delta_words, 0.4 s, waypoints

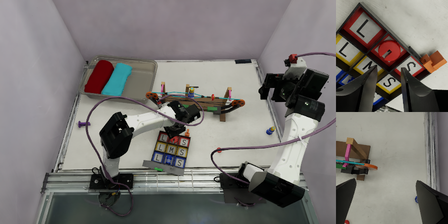R 405 621 464, -1 51 86, 100 1 1, 82. L 11 862 383, -19 93 32, 85 0 52, 32. Camera 944, -2 86 51, 100 2 0

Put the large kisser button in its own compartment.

R right 0 L right 2 down 43 away 1 tipaway 1 tipright 1 open 1
